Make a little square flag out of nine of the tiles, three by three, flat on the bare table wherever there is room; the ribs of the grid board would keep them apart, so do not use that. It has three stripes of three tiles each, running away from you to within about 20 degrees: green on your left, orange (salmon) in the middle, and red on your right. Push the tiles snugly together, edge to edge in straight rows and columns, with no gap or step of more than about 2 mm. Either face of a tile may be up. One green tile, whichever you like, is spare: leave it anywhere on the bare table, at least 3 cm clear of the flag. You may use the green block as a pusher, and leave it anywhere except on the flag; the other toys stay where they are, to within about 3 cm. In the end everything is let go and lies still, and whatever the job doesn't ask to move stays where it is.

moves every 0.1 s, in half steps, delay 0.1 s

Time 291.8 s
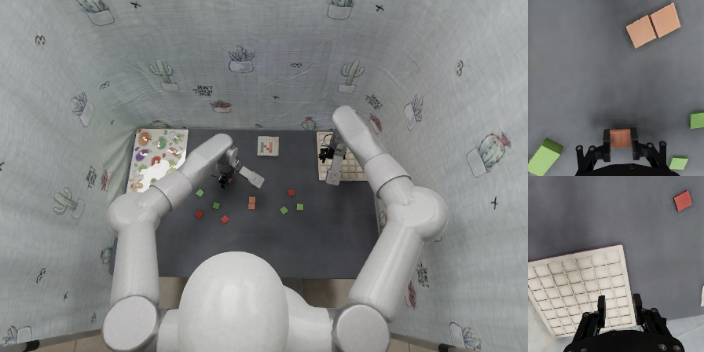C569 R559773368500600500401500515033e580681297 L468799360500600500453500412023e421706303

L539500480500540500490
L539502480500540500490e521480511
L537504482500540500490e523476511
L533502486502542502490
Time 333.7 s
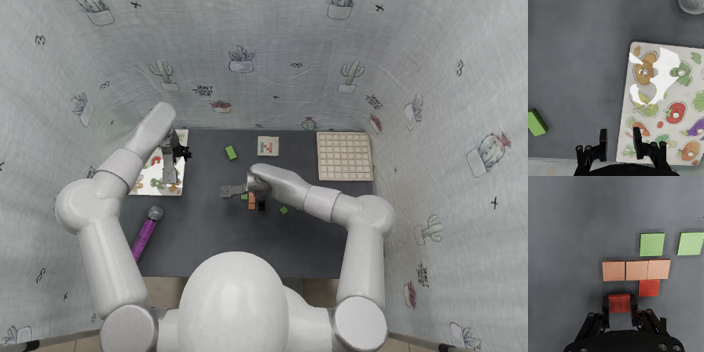C569 R498803336501600500499500600023e562707299 L424773371500600500401500488031e405680302

hold
hold
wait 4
R496500496
R489500491
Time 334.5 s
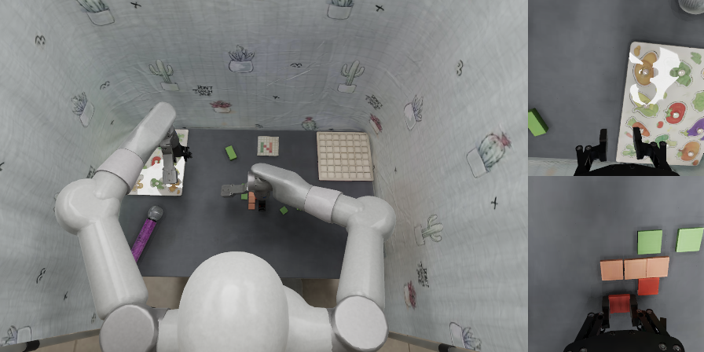C569 R498803337501600500502500600023e562708299 L424773371500600500401500488031e405680302

R489508491
R492512494
R498514498
R498510498
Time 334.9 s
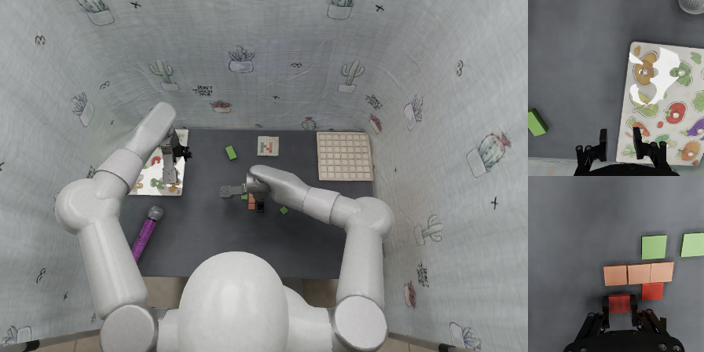C569 R497804336501600500502500600023e562709299 L424773371500600500401500488031e405680302

R494506498
R488502499
R488500499
R492500500
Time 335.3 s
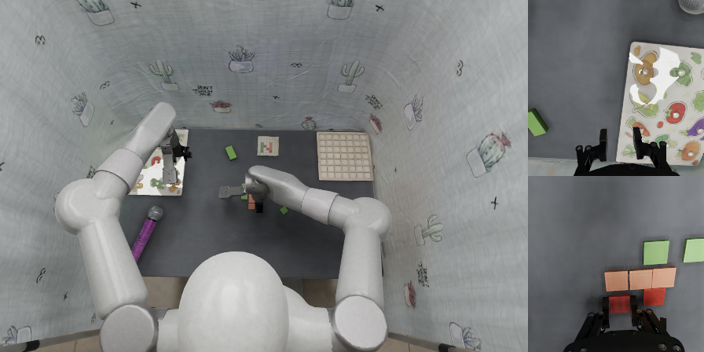C569 R496805335501600500502500600023e561710299 L424773371500600500401500488031e405680302

Re496492504
hold
hold
hold
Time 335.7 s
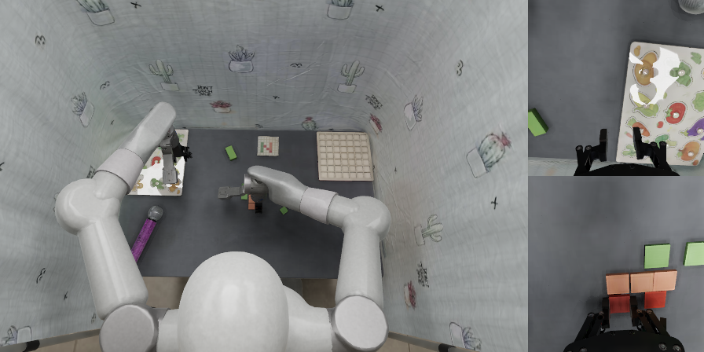C569 R495805335501600500502500600023e560709299 L424773371500600500401500488031e405680302

hold
R500498500500498500514
R500500500500498500508
R500500500500500500505
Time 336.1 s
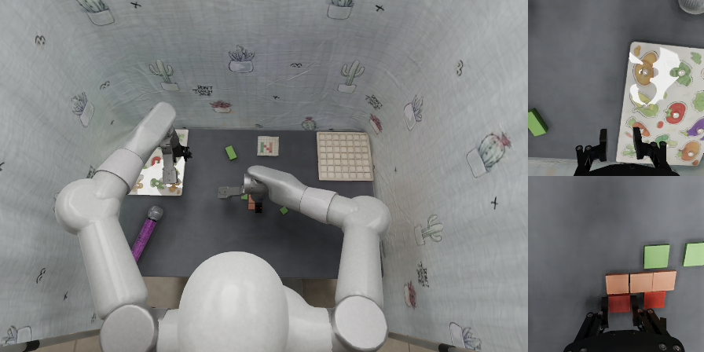C569 R495805335500600500501500600028e560709299 L424773371500600500401500488031e405680302

hold
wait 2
R500488500
R500474500
R528466496500486500500
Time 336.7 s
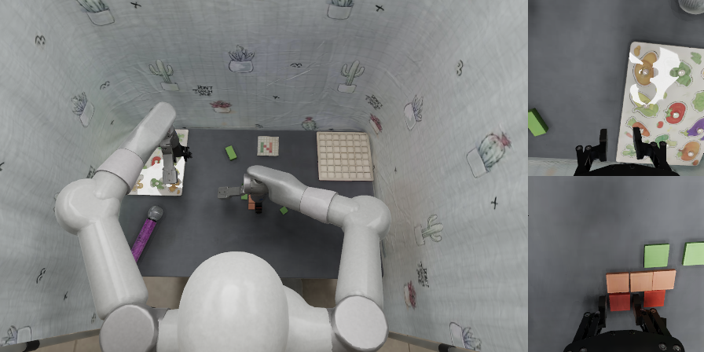C569 R495804335501600500501500600031e561708300 L424773371500600500401500488031e405680302

R554468493500470500500
R546480499500480500500
R544490499502480500500
R552496491500470500500
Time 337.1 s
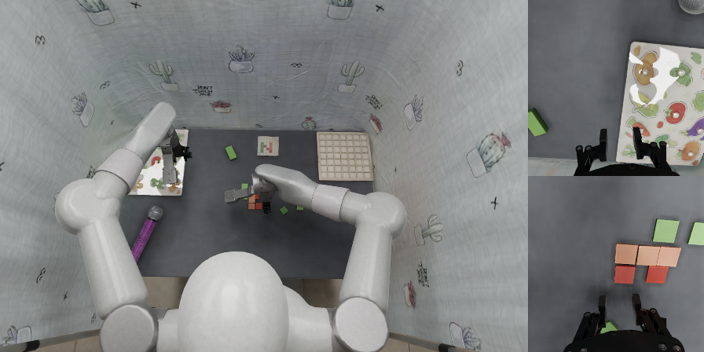C569 R502799334500600500486500599031e568701300 L424773371500600500401500488031e405680302

R562500490500468498500
R550502495502472498500
R534504496500480500500
R528506496500482500500
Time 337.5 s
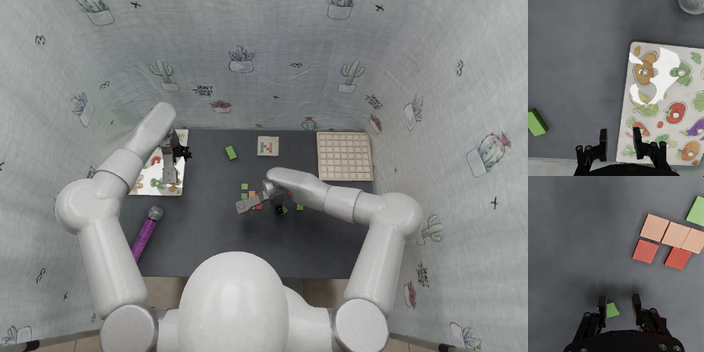C569 R511800332500600500465500594031e574697298 L424773371500600500401500488031e405680302

R526506496500480500500
R524506495500482498500
R520506497500488498500
R512504497500492500500
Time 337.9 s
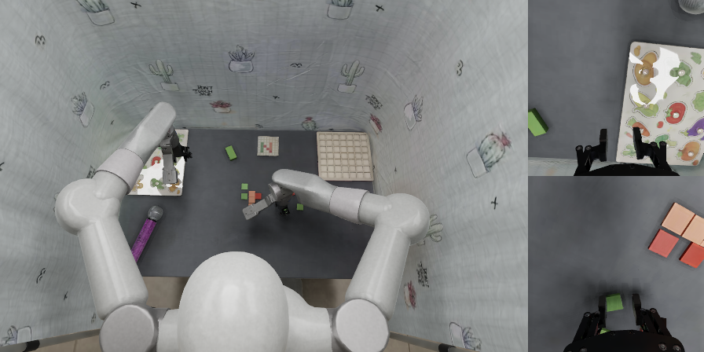C569 R516801331500600500453500588031e577695297 L424773371500600500401500488031e405680302

R510504499500490500500
R510506499500486500500
R512506499500484500500
R514506499500484500500
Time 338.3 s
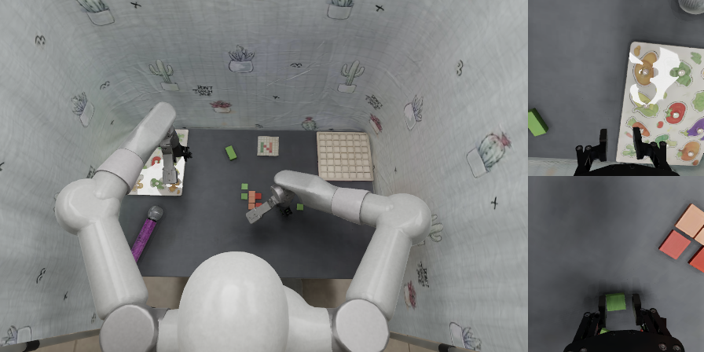C569 R517802331500600500445500584031e578695297 L424773371500600500401500488031e405680302

R512504499500490498500
R506502500
hold
hold
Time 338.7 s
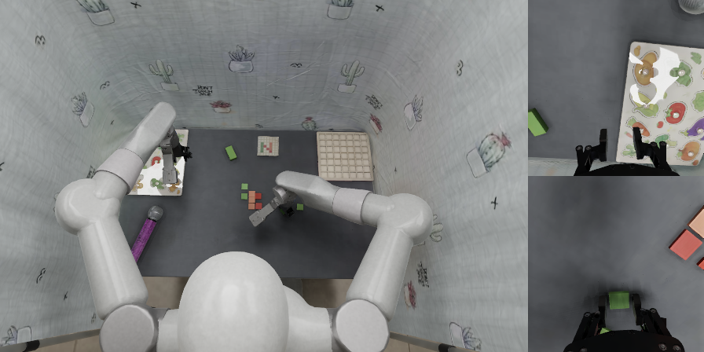C569 R519803330501600500440500580031e578694297 L424773371500600500401500488031e405680302

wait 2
R502506502500498500508
R502510502500498500508
R502514498500500500506
R500516496
R500514496
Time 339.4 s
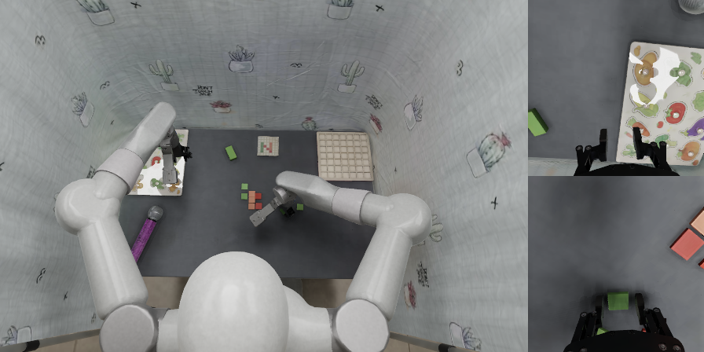C569 R519804331501600501440500580038e578695297 L424773371500600500401500488031e405680302

R500508498
R500504498
R500504498
R500504496
R500504496
R500504496
R500504496
R500504496
R500504498498500500476
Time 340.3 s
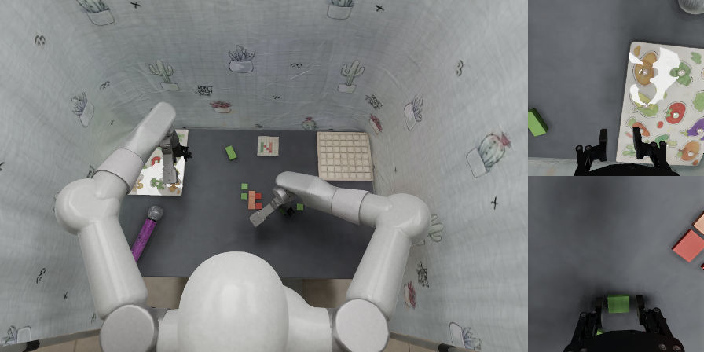C569 R519805331501600500440500580039e578695297 L424773371500600500401500488031e405680302

R500504498498500500476
R502502494498500500484
R500502494500500500493
R500502496500500500493
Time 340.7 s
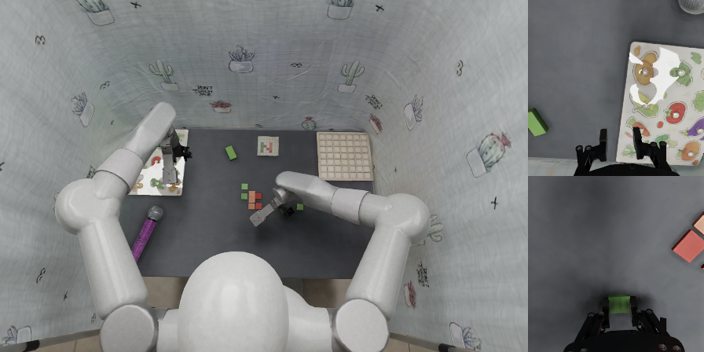C569 R519805331501600500440500580023e577695297 L424773371500600500401500488031e405680302

R500502498500500500493
R500488498
R500476498
R472470508500510500490
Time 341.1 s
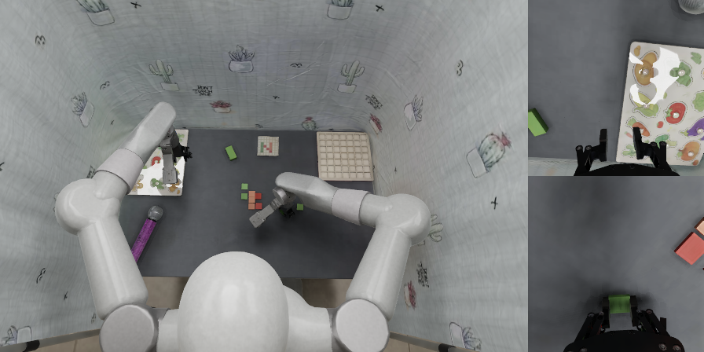C569 R519805330501600500439501580023e577695297 L424773371500600500401500488031e405680302

R443470515502520502490
R423472515502522502490
R424482510500524500490
R422490511500526502490
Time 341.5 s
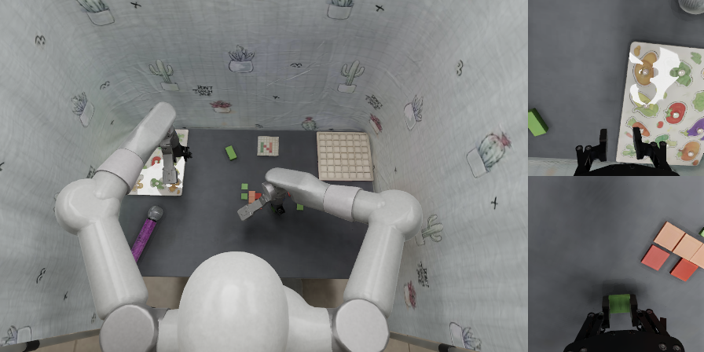C569 R509800332501600500452501588023e572696299 L424773371500600500401500488031e405680302

R432494508500522502490
R432500508502524500490
R428504510502528500490
R442504503500520502490
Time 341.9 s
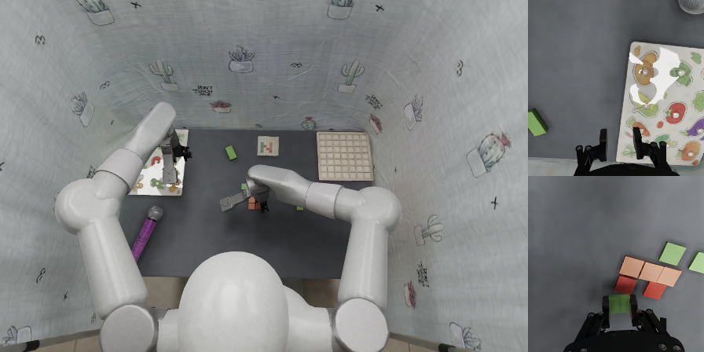C569 R496799334501600500469500595023e561700302 L424773371500600500401500488031e405680302

R448506503500522502490
R448510507500526500490
R452508503500520502490
R462510502500522502490
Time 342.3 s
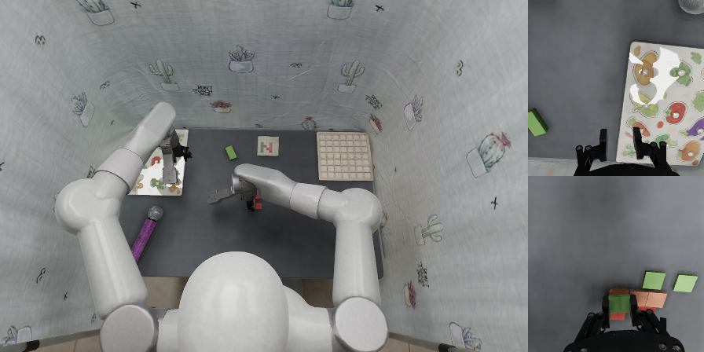C569 R486801335501600500486500599023e552705302 L424773371500600500401500488031e405680302

R468510504500526500490
R470510502500522500490
R482512499500510502490
R494514498
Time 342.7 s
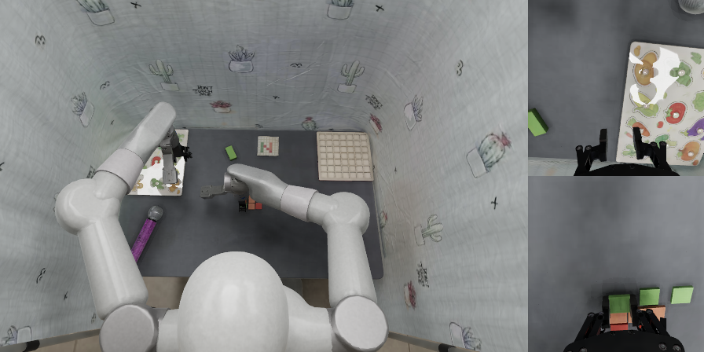C569 R480803336501600500501500600023e547709301 L424773371500600500401500488031e405680302

R498514500
R498508502
R502502502
R508498504
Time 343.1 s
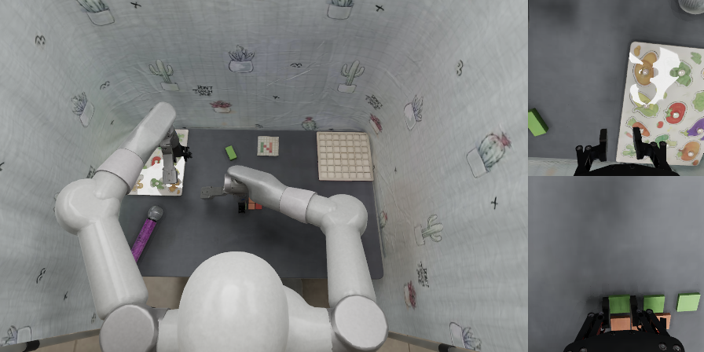C569 R480805335500600500501500600023e546711300 L424773371500600500401500488031e405680302

R512498503
R512498505
R506498506
R504498506
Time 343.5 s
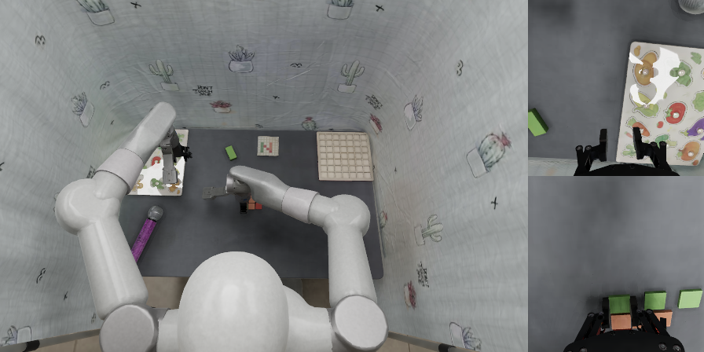C569 R481806335500600499501501600023e548711300 L424773371500600500401500488031e405680302

R504498506
R502498506
R502498506
R502498504
R502498504
R502498504
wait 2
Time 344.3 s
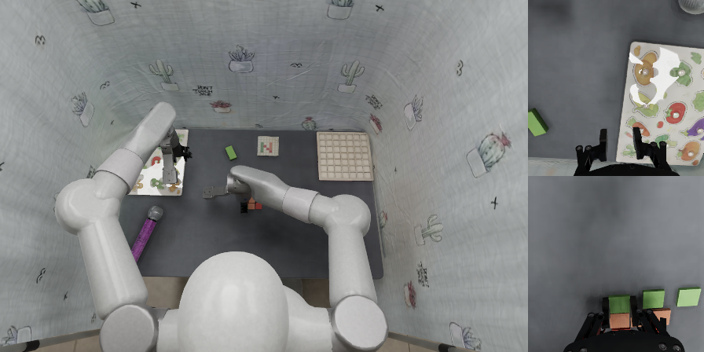C569 R482806335500600500501500600023e548711300 L424773371500600500401500488031e405680302

hold
hold
R500498500500500500514
R500500500500500500508
R500500498500500500505
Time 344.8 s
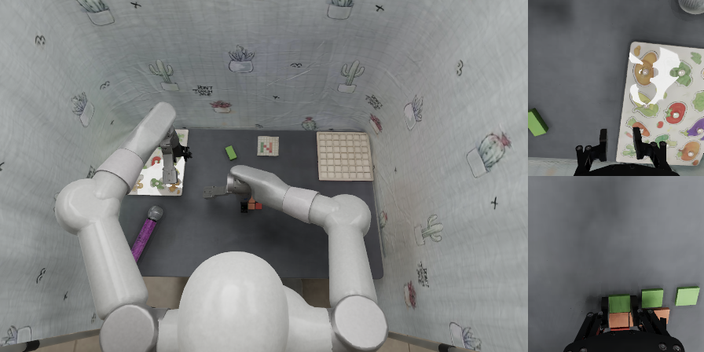C569 R482805336500600500501500600028e548711300 L424773371500600500401500488031e405680302

hold
hold
hold
R498488500
R498474500
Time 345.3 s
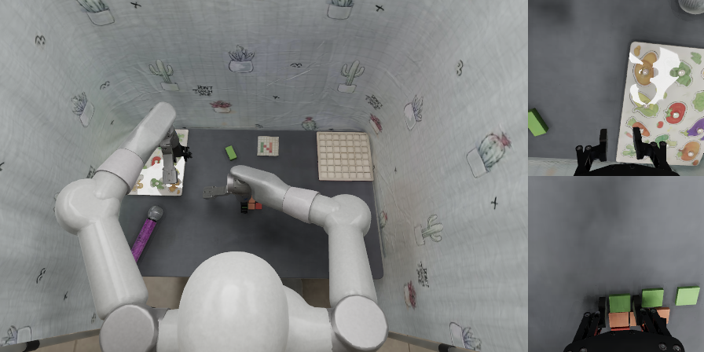C569 R482805336500600500501500600031e549710300 L424773371500600500401500488031e405680302

R527470510500494500500
R555476519500488500500
R576482526500488498500
R553486519500492498500
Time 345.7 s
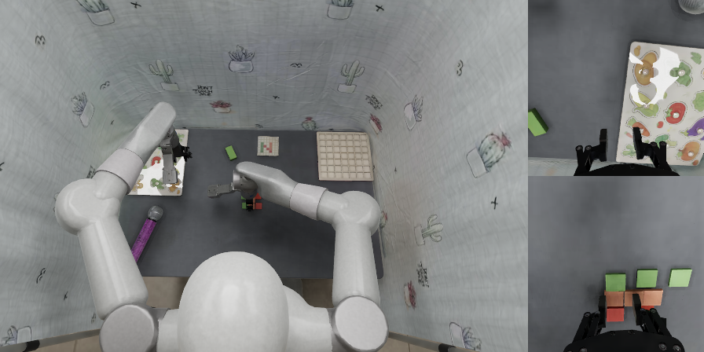C569 R488801337500600499496501600031e554706301 L424773371500600500401500488031e405680302

R553490519502492500500
R561494518500486500500
R577496524500486498500
R551494517502492500500
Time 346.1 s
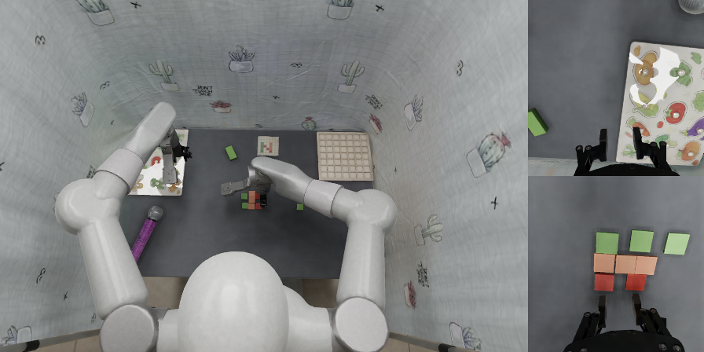C569 R500799341500600499487501599031e562702301 L424773371500600500401500488031e405680302

R551500515500492500500
R559504517500488500500
R573506522500488498500
R553504515500492498500
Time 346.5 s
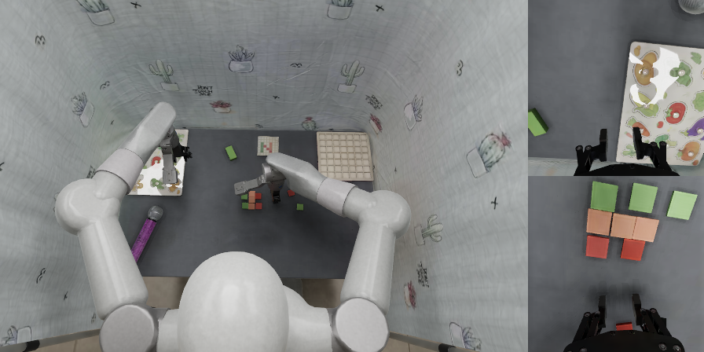C569 R511799344500600500479500598031e569699300 L424773371500600500401500488031e405680302

R543506514500494498500
R537508512500492500500
R539510512
R533508508500496500500
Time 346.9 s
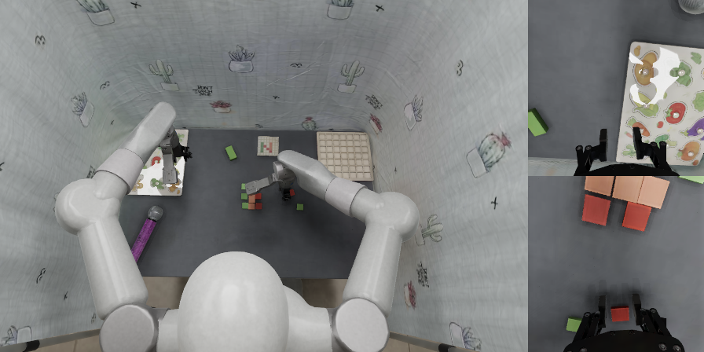C569 R520801347500600500473500596031e573698299 L424773371500600500401500488031e405680302

R524506507
R520506505500496500500
R516506505
R516506503
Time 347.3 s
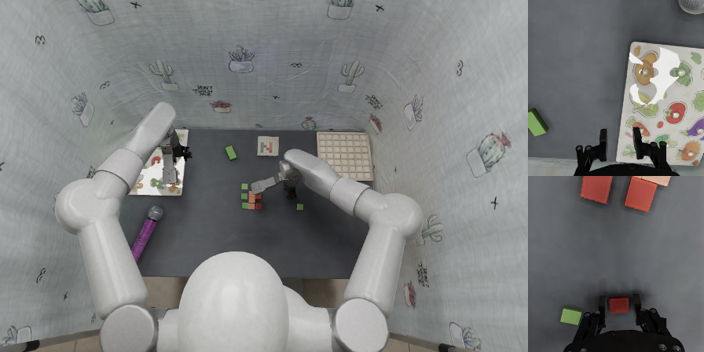C569 R524802348500600500471500596031e575698298 L424773371500600500401500488031e405680302

R514504503500498498500
R514506501
R512506501500498500500
R510504501
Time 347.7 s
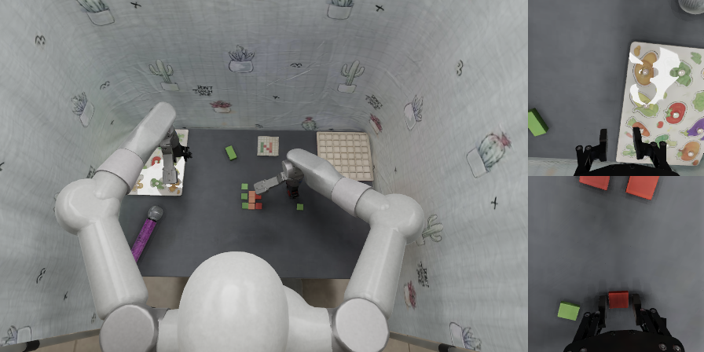C569 R526802349500600500469500595031e575698298 L424773371500600500401500488031e405680302

R506502500
hold
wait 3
R502508498500500500508
R500512498500500500508
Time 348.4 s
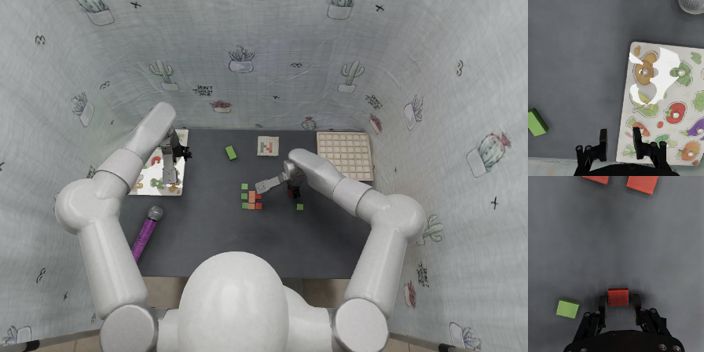C569 R527803349500600500469500595032e576698297 L424773371500600500401500488031e405680302

R500514498498502500506
R498514500
R498510498
R496506498
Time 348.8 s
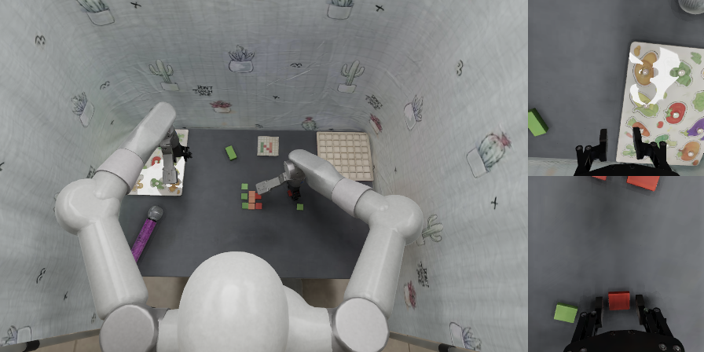C569 R528805349500600500470500595039e575699297 L424773371500600500401500488031e405680302

R496504498
R498504498
R498504496
R498504496
R498504496
R498504496
R498504496
R498504496500500500476
